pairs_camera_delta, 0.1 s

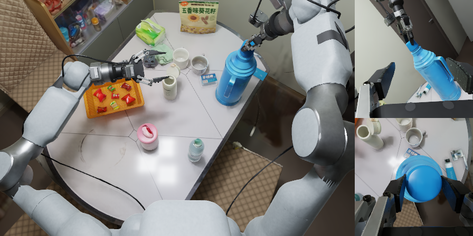R 250 -256 928, -24 8 97, 76 -61 24, 50. L -36 -179 885, 98 -15 10, 13 97 20, 75. Camera 1147, 1 -37 -93

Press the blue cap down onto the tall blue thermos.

R: position x=+0 y=+6 z=+10 rotation rx=-0.2 ry=-0.1 rz=+0.1 grip=-11 | L: position x=+0 y=+0 z=+0 rotation rx=+0.0 ry=+0.0 rz=-0.1 grip=+1
